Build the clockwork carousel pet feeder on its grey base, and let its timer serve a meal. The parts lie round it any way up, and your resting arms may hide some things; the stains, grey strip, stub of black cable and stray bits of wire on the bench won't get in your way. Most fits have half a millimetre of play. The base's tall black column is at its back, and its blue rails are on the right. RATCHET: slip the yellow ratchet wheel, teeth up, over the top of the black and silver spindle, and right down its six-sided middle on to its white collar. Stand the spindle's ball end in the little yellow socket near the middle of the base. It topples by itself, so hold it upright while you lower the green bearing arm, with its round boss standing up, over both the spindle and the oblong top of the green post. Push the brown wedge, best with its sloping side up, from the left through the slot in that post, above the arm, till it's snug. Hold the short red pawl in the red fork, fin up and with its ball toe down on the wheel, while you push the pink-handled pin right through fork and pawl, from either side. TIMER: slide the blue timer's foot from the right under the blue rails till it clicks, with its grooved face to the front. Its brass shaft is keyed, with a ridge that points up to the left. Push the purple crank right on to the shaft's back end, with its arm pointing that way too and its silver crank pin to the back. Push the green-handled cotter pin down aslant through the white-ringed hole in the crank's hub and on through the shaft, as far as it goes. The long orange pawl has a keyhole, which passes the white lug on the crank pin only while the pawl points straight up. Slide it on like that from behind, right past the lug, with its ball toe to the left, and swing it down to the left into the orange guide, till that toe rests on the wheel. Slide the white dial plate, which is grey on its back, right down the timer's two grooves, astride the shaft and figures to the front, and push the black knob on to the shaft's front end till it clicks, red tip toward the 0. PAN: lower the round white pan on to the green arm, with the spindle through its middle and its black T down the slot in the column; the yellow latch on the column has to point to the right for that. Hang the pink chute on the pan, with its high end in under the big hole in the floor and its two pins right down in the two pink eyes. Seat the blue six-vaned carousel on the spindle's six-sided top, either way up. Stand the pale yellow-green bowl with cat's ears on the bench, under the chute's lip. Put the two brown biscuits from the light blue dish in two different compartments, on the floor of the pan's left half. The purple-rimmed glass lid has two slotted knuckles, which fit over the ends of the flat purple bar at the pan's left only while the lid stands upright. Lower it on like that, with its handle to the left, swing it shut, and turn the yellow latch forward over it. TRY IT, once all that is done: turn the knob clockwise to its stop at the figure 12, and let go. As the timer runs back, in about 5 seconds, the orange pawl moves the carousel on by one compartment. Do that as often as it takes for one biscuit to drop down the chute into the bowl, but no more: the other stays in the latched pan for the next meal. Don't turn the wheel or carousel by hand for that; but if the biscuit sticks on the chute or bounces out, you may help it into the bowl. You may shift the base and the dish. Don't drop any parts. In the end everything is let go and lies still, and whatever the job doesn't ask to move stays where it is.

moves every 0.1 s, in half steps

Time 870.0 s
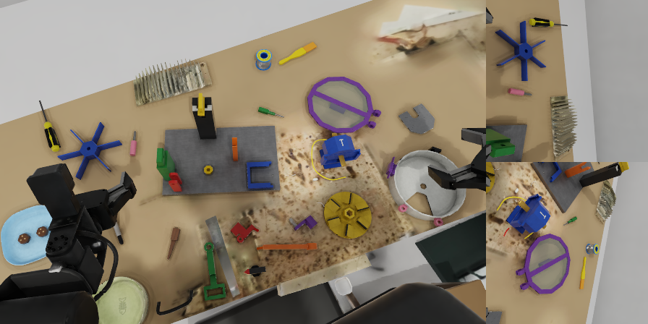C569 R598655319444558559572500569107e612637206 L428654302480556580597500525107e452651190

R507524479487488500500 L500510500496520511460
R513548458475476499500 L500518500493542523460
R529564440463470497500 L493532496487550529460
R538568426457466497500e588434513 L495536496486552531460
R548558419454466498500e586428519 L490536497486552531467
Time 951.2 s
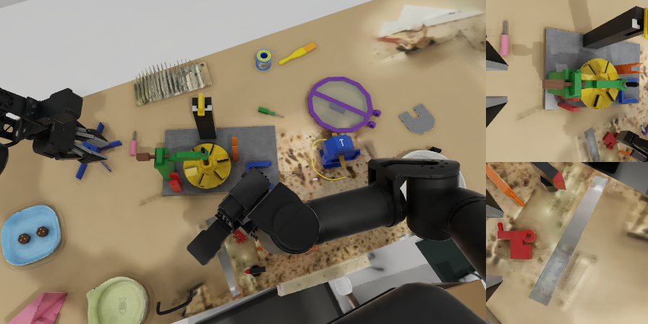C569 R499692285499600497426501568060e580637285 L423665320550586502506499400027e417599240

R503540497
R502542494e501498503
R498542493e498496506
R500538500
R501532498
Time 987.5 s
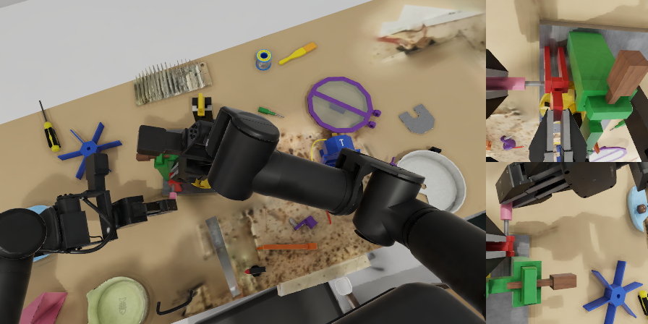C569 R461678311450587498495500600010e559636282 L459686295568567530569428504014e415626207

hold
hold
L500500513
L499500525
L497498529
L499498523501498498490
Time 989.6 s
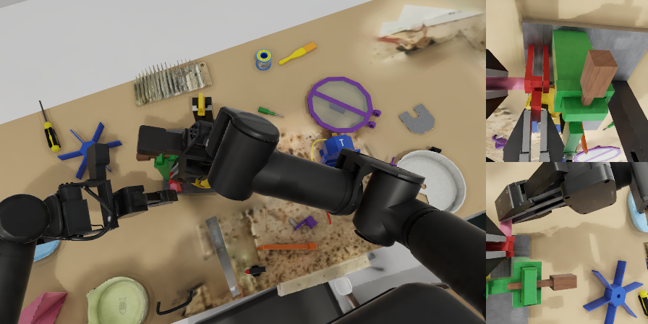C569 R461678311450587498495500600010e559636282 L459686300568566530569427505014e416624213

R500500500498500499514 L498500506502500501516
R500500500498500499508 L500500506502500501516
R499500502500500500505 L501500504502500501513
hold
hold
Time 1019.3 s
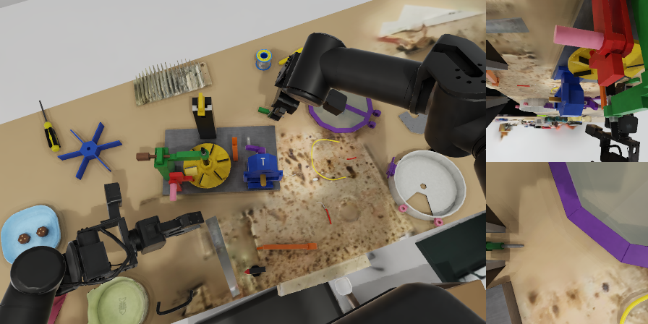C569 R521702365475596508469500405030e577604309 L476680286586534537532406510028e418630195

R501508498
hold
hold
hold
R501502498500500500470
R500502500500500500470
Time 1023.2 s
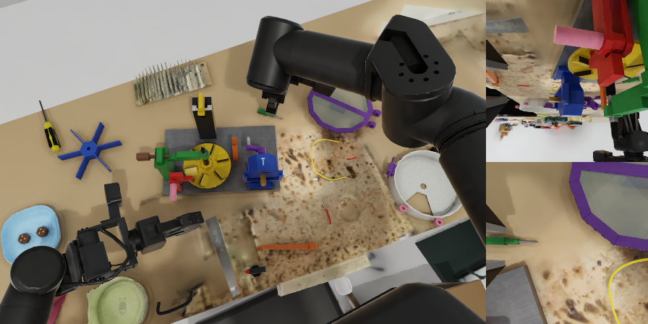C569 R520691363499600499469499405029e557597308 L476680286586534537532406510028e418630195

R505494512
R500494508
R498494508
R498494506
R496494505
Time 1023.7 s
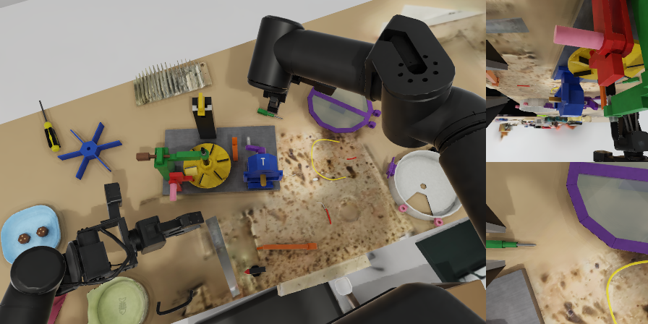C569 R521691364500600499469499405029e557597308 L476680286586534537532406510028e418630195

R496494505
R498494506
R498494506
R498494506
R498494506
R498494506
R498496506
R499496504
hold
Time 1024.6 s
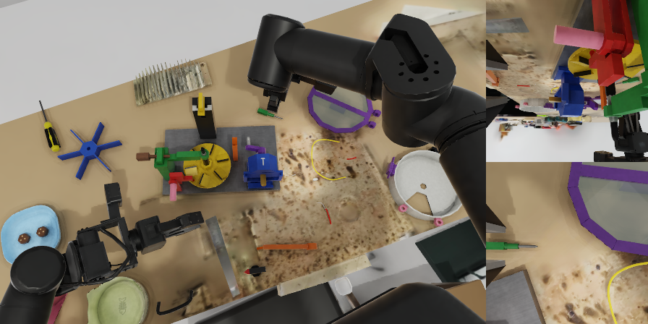C569 R521690364499600500469499405029e557597308 L476680286586534537532406510028e418630195

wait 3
R500514500
R500530500502502501500
R499542496
R498544493
R499544496
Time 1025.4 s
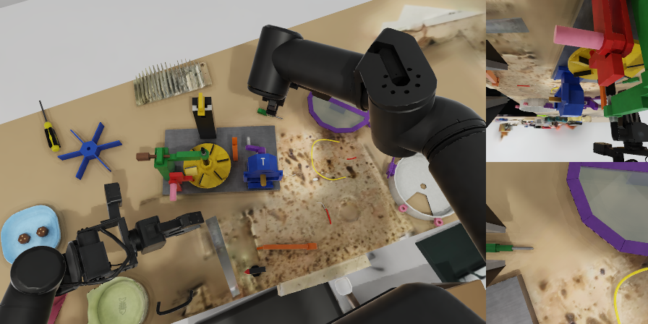C569 R520697365498600501468500405029e553601306 L476680286586534537532406510028e418630195

R501546496
R501538496
R504530495
R503516497
R501508496e480512483
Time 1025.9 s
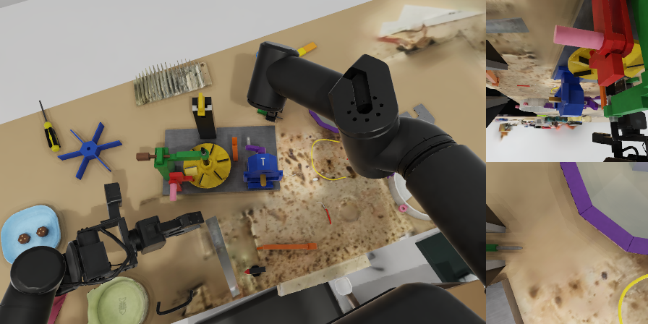C569 R520704364498600500467499406029e546607300 L476680286586534537532406510028e418630195

Re485508489
R506496508e488506490
R506496508e494506494
R505498506e494508492
R501498503
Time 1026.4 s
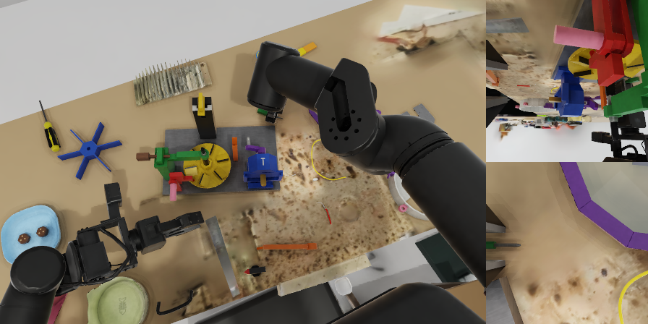C569 R521705364498600500467500406030e544607300 L476680286586534537532406510028e418630195

R501498504e496510492
Re494512492
hold
R499502496
R497502497
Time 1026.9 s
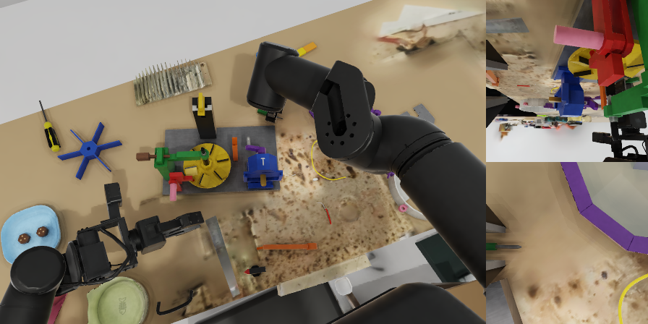C569 R521704364499600501468500405030e544607299 L476680286586534537532406510028e418630195

Re499508496
hold
R499504496
R499502497
Re499508496
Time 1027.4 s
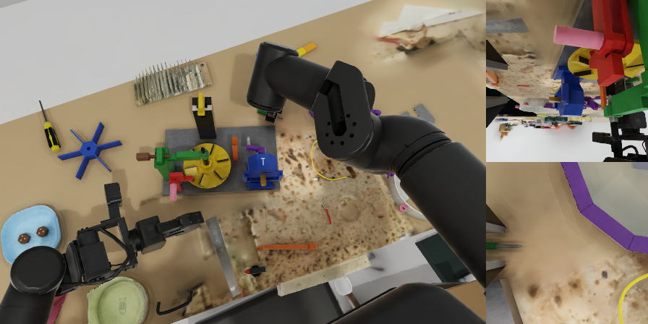C569 R520704364499600500468500405030e544607299 L476680286586534537532406510028e418630195

Re499508496
Re499510496
hold
hold
hold
R496502499
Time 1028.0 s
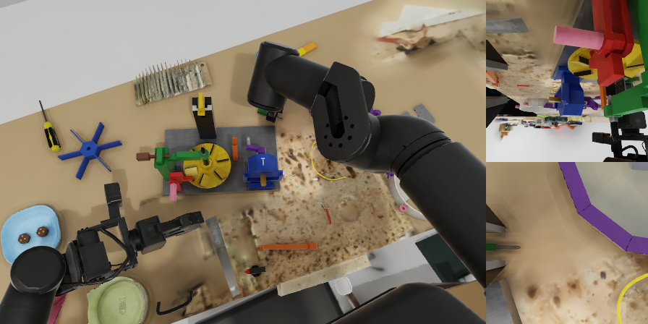C569 R521704364499600501468500405030e544607299 L476680286586534537532406510028e418630195

R498504499
R500504500
R501506498
R501504498
R499504497
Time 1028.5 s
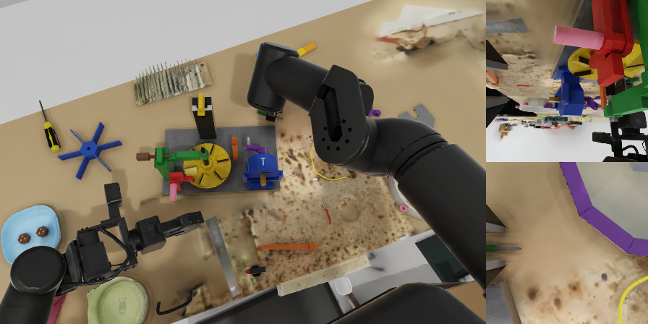C569 R521705365499600501468501405030e543608299 L476680286586534537532406510028e418630195

R499502497
R499504496
R499504496
R499504496
hold
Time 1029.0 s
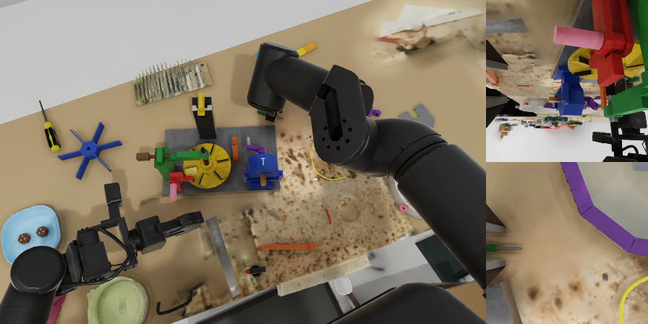C569 R520705365499600501468501405030e543608298 L476680286586534537532406510028e418630195

R501502498
R501502498
R499504496
R499504496
R501504496
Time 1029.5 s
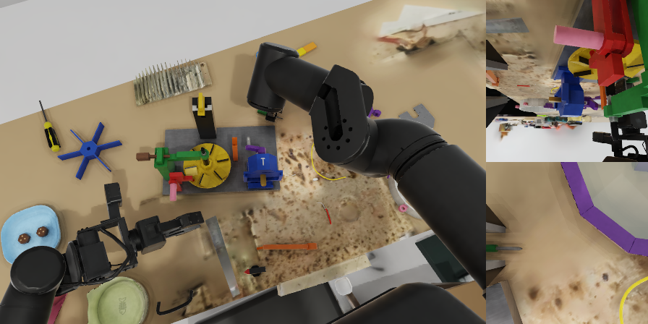C569 R521705365499600501468501405030e543608298 L476680286586534537532406510028e418630195

R501504496
R501506496
R501508496
R499508496
R499506497
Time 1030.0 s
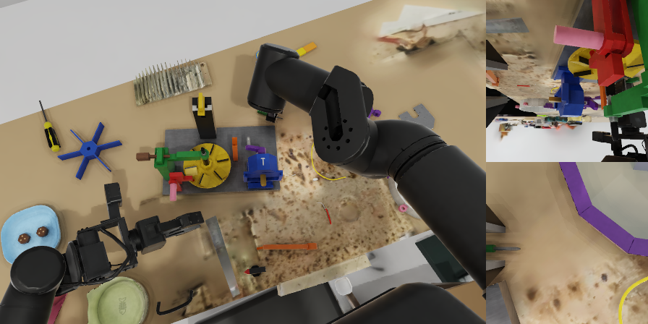C569 R521705365499600501468501405030e543609298 L476680286586534537532406510028e418630195

R499506497
R499506496
R499506496
R499506496
R499504496
R499504496
R499504496
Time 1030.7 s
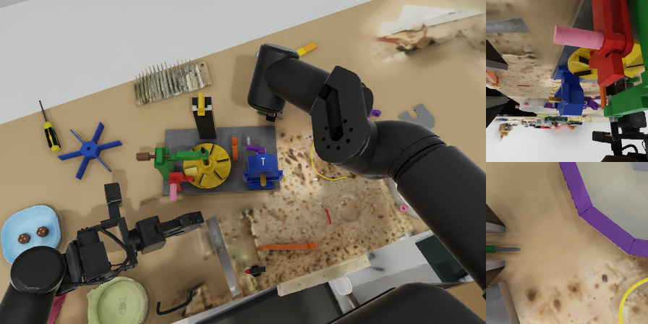C569 R521705365499600501468501405030e543609298 L476680286586534537532406510028e418630195

R499504496
R499504496
R499504496
R499504496
R499504496498500499470
R499504496498500499470
R501500496500500500482
R501498496500500500493
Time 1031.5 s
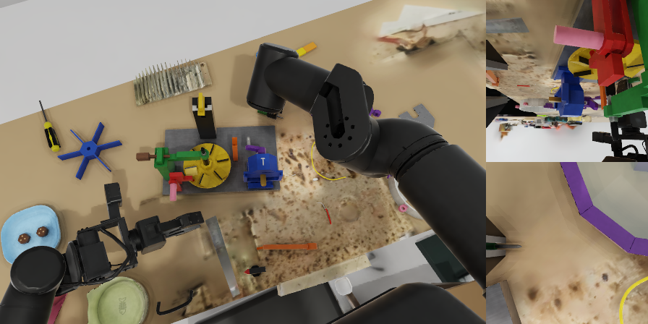C569 R521705365499600502468501405008e543608299 L476680286586534537532406510028e418630195

R501498496497500501493e497508495
R501498496497500501493e484522483
R505498504e495506494
R503498503e505500504
R503498503e504504501
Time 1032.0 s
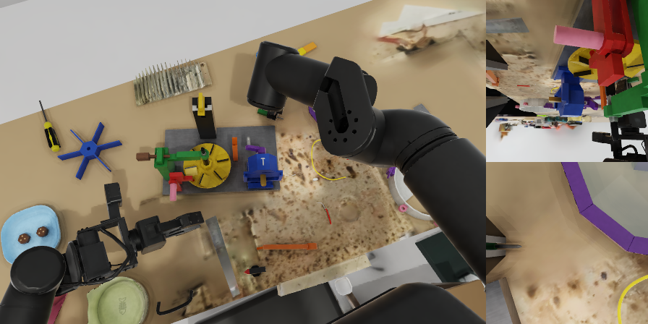C569 R520705364499600501469501405008e546605301 L476680286586534537532406510028e418630195

hold
R504488501
R504478501
R503462505
R500452508
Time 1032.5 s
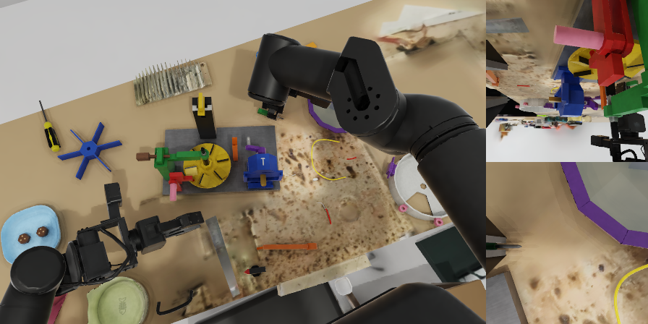C569 R521701363499600500468500405008e550599305 L476680286586534537532406510028e418630195

R501444509
R501438509
R501458509e523476513
R500480508e513498504
R497498497
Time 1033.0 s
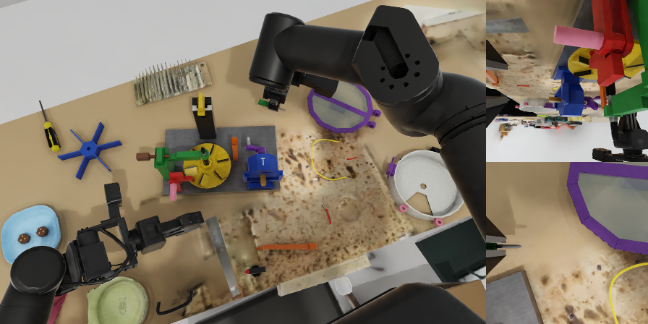C569 R520692364499600501468500405008e555592309 L476680286586534537532406510028e418630195

hold
R505496506
R505496506
R505496506
R505498506
R505498506
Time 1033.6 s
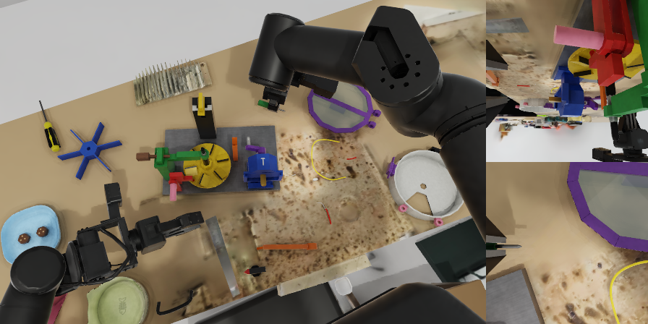C569 R520693364498600500468500405008e555592309 L476680286586534537532406510028e418630196

R503496505
R503496505
R503496505
R503496505
R487476475492498506493 L500504500518512508500
R470456447482496511493 L500510500535524515500
R456436434478496516493 L500498506544530520500
R450430426475496519493 L500492508548532521500
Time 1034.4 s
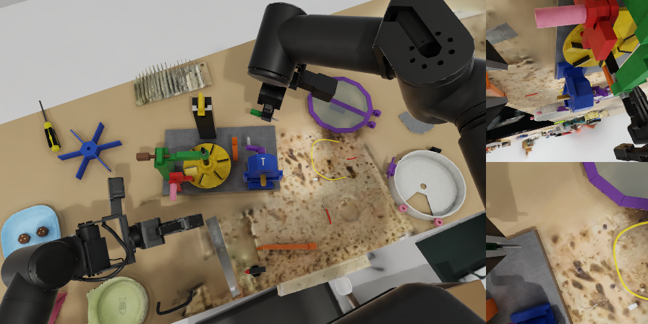C569 R514684351490599486471484406008e560585311 L475681286588535531542412479028e417629197

R450426426474494521493 L495482511548532521500
R452428426477492520493 L495476511546532521500
R450428426476490522493 L494466513548532521500
R450426424476490522493 L493462515547532523500
R452426424478490524493 L491456516547532523500
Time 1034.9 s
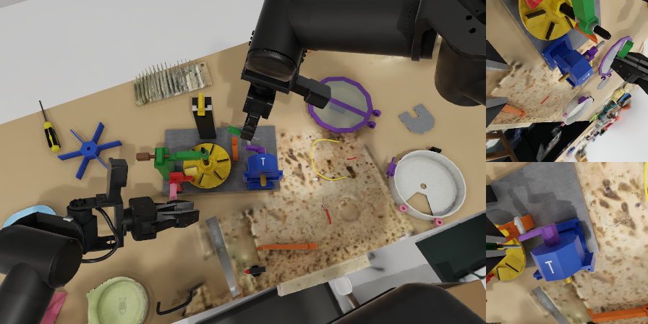C569 R500667329474589462484457411008e568577313 L473673290589541521544441432028e413624200

R453428422477488526493e532492504 L492452518548532521500
R457432422477484528493e535500502 L492448518548532521500
R460436414476482530493 L492444520548534521500
R473454425481482528493 L492442520547534523500e496490513
R485468435486484525493 L493444523547532523500e498492514
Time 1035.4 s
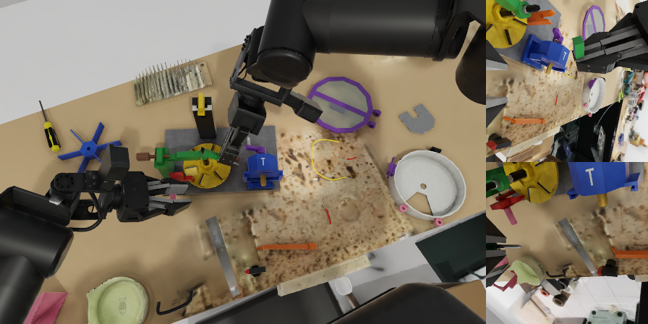C569 R490652309461571441511440421008e575577313 L471660295584552515525486404028e411620203

R496486465492492512493 L499440525548532519500
R500494492 L499442525548532519500
L501446523548532521500
L502450521548532521500
L504454520548532521500
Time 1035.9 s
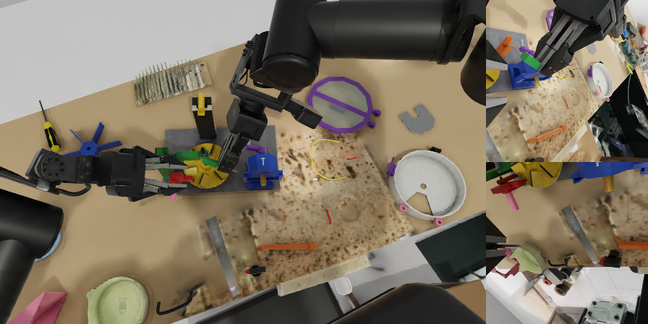C569 R490651306460568438514438423008e577578313 L471646300578561515494532405028e410618209

L504460520548530521500
L509466519548532521500
L511472518548532521500
L516482516544528520500
L517490514541526517500
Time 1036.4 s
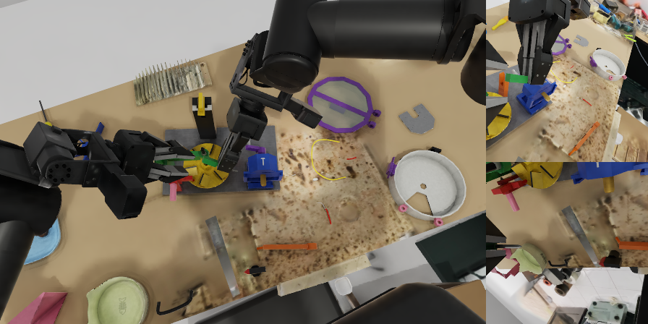C569 R490651306460568438514438423008e577578313 L475640305571567522461563433028e411617215

L510494507522516509500
L501498503
hold
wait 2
L513510500
L525520500
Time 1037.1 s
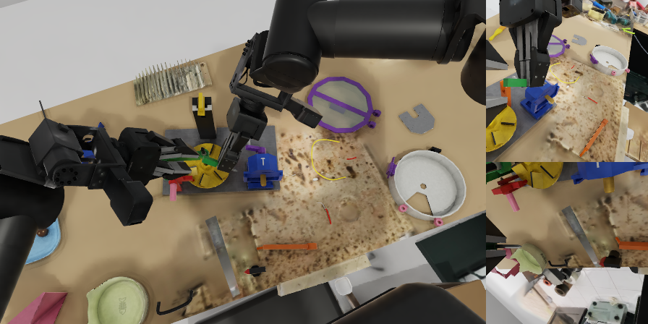C569 R490651306460568438514438423008e577578313 L477640305570568523456566439028e412617217

L535524502500500500500
L534528504
L528524505
L522520503
L512512502
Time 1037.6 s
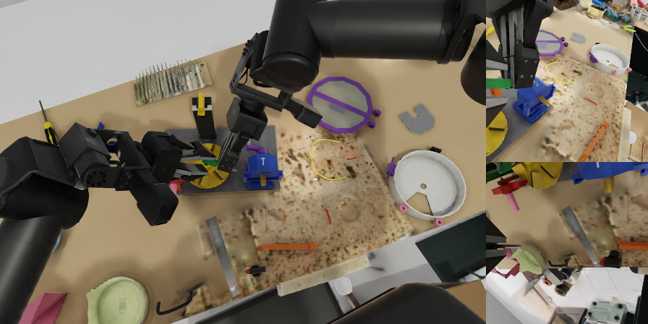C569 R490651306460568438514438423008e577578313 L483645307569568523456566439028e415620219

L504506499
hold
hold
L502502501500500500472
L502502501500500500472
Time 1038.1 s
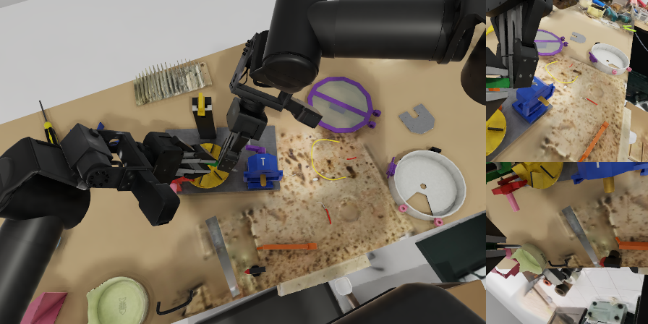C569 R490651306460568438514438423008e577578313 L483646307569568524456566439014e415620219

L502500501500500500484
L500502500500500500491
L500502500500500500491
L500502500500500500491
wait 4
R500500500500500500514
R500500500500500500514
R500500500500500500511
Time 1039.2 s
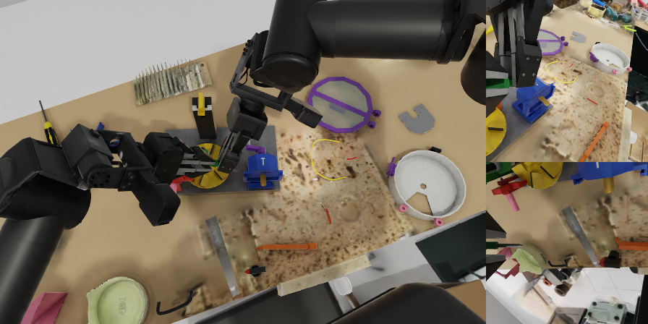C569 R490651306460568438514438423019e577577313 L483646307569568524456566439010e415620219

hold
hold
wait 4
R507488511
R514476521
R524466537
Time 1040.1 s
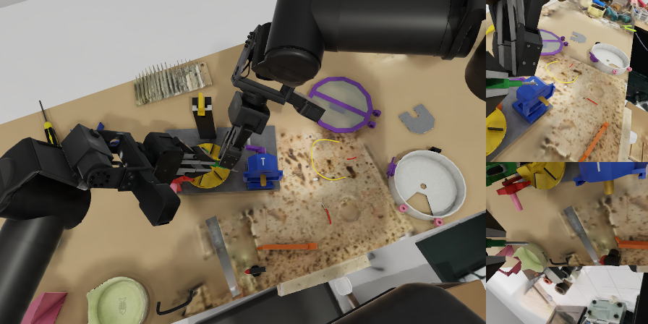C569 R492647308460567438515438423020e578576313 L483646307569568524456566439011e415620219

R529462542
R518476529
R507494511
R504504501
R504504501
R504502501
R504502501
R504502501
R504502501
R504502501
